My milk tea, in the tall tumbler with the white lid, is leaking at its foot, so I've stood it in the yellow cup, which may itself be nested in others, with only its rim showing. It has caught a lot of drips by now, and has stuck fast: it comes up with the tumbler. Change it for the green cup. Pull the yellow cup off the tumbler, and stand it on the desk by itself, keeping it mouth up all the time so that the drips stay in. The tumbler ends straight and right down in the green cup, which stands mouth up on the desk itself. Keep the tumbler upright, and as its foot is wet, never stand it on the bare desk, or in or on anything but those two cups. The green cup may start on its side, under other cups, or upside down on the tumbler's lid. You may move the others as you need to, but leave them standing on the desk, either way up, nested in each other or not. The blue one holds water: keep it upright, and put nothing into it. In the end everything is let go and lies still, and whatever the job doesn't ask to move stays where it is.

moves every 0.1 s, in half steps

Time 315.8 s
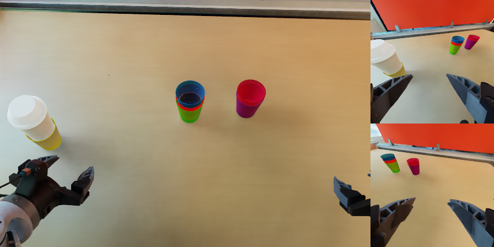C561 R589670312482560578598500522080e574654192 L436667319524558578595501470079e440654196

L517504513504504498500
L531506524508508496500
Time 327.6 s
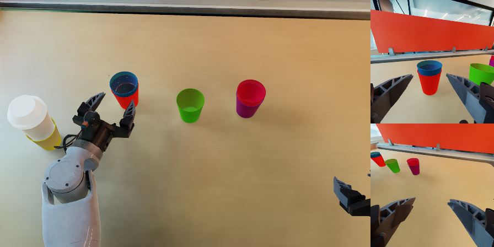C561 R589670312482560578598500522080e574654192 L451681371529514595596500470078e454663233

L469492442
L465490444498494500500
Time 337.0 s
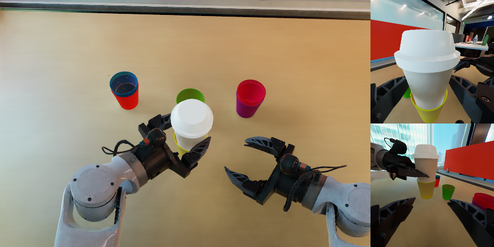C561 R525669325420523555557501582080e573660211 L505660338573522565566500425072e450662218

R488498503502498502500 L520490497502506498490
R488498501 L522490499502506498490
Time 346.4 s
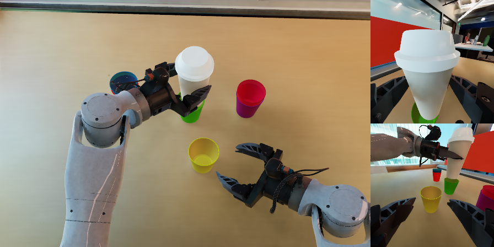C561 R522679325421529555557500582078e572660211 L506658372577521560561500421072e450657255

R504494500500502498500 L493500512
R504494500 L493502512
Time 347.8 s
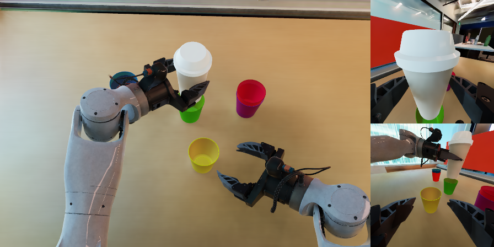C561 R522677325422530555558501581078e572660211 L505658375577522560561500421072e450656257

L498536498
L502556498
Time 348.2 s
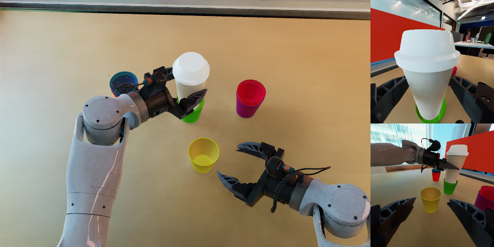C561 R522677325422530555558501581078e572660211 L504668375577522559561500421072e450656257

L504546496
L506538498
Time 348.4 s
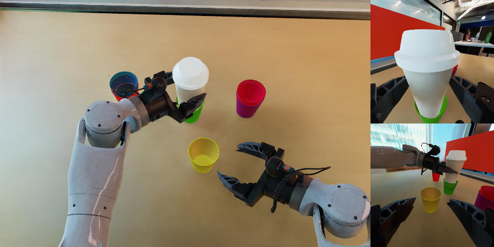C561 R522677325422530555558501581078e572660211 L504672375577522559561500421072e450656257

L506530498
L506524498
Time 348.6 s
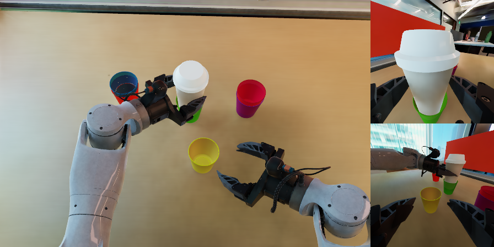C561 R522677325422530555558501581078e572660211 L504675375577523559561500421072e451656257

L504518498
L504516498
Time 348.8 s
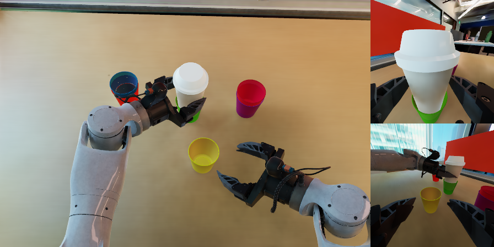C561 R522677325422530555558501581078e572660211 L504676375577523559561500421072e451656257

L504514500
L506512500
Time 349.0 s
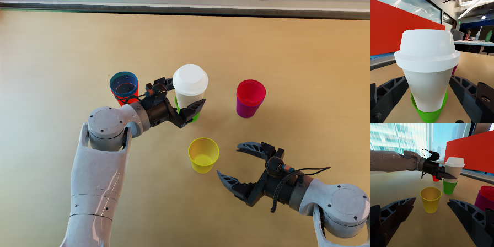C561 R522677325422530555558501581078e572660211 L504677375577523559561500421072e451656257

L506510500
L506512498
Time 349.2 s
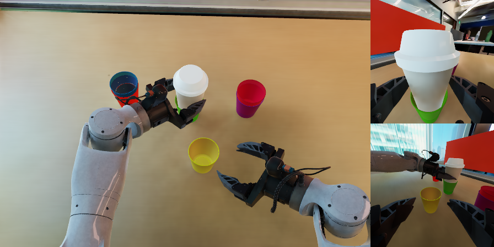C561 R522677325422530555558501581078e572660211 L504678375577522559561500421072e451656257

L504510498
L506506498
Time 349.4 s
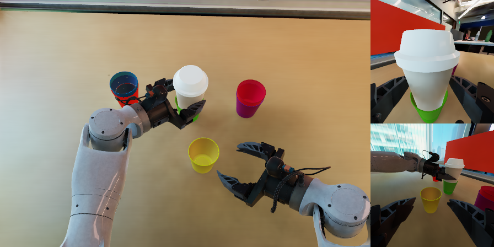C561 R522677325422530555558501581078e572660211 L504678375577522559561500421072e451656257

L504506498
L504506498
L504506498
L504506498
L504506498
L504506498
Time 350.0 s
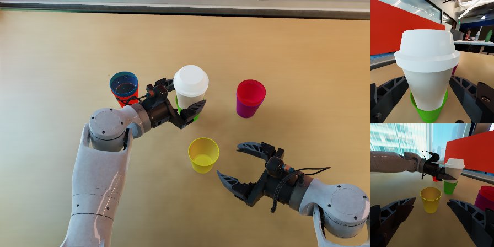C561 R522677325422530555558501581078e572660211 L504678375577522559561500421072e451656257

L502504498
L502504498
L502504498
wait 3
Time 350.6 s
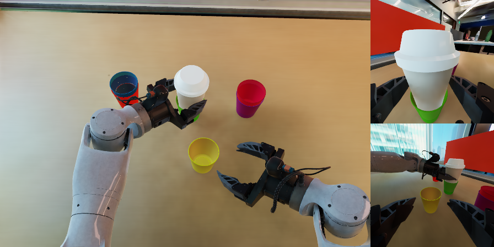C561 R522677325422530555558501581078e572660211 L505679375577522559561500421072e451656257

L500502498500500500514
L500502498500500500508
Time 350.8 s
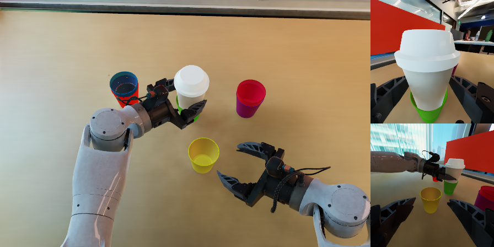C561 R522677325422530555558501581078e572660211 L505679375577522559561500421072e451656257

L500502500500500500506
L498496502
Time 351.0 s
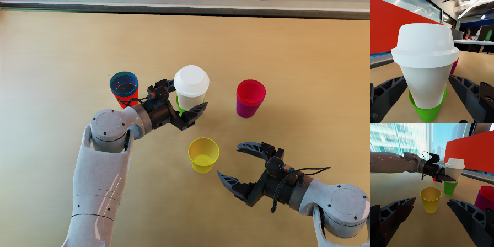C561 R522677325422530555558501581078e572660211 L505680375577523559561500420078e451656257

L498496502
L498496502
L488494495
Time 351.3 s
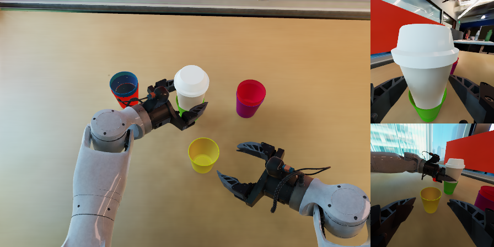C561 R522677325422530555558501581078e572660211 L505679375578522559560500420078e451656257

L477492485
L456490470
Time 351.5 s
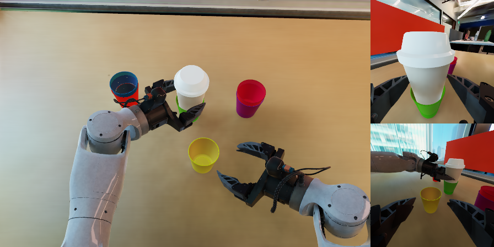C561 R522677325422530555558501581078e572660211 L502678373578522559560500420078e450657255

L446486461
L461492474
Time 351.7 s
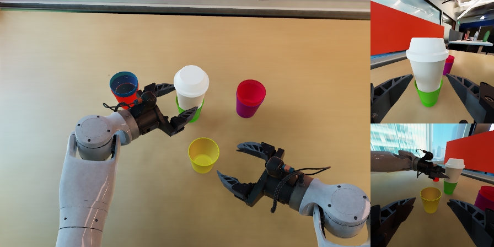C561 R522677325422530555558501581078e572660211 L497677369578522559560500420078e447658251

L467492478
L466490474
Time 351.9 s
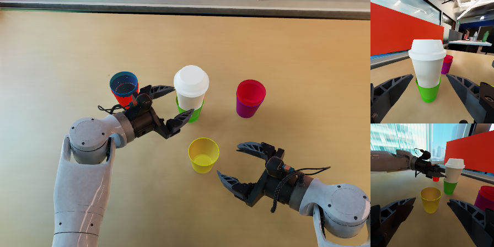C561 R522677325422530555558501581078e572660211 L495676367578522559560500420078e446658249

L463492476
L471494480
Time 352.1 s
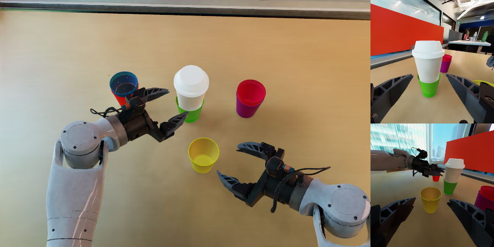C561 R522677325422530555558501581078e572660211 L492675364578522559560500420078e444659246

L479496487
L481496491
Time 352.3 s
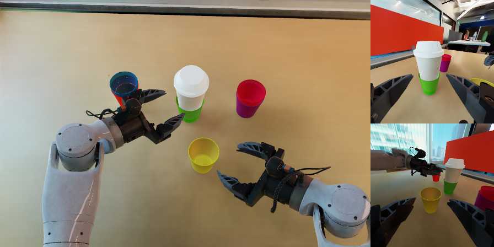C561 R522677325422530555558501581078e572660211 L490675363578522559560500420078e443659245

L483496491
L483498491
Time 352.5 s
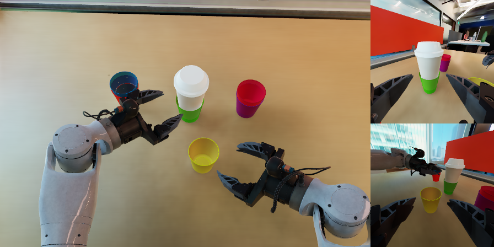C561 R522677325422530555558501581078e572660211 L489674362578522559560500420078e442659244

L487498491
L488498493
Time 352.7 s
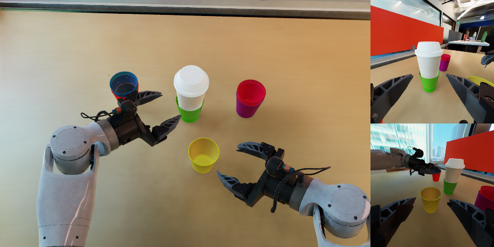C561 R522677325422530555558501581078e572660211 L488674361578522559560500420078e442659244

L490498493
L488498495
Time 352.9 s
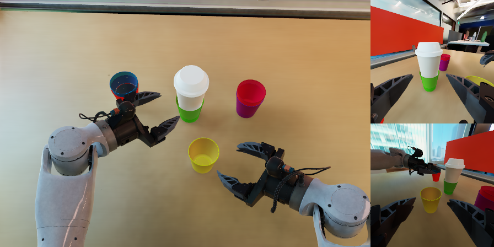C561 R522677325422530555558501581078e572660211 L487674361578522559560500420078e441659243

L490498495
L492498496
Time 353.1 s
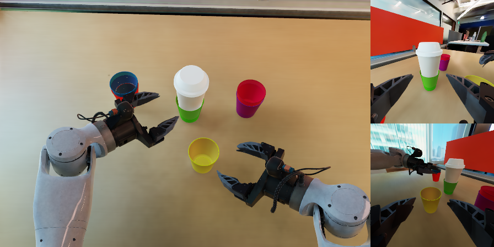C561 R522677325422530555558501581078e572660211 L486674360578522559561500420078e441659243

L494500496
L496500498
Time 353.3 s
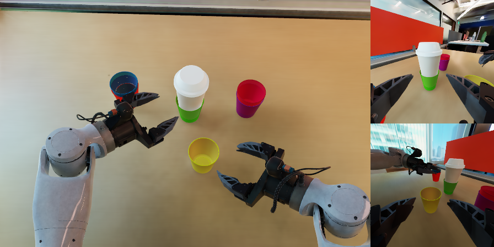C561 R522677325422530555558501581078e572660211 L486674360578522559561500420078e441659242

hold
hold
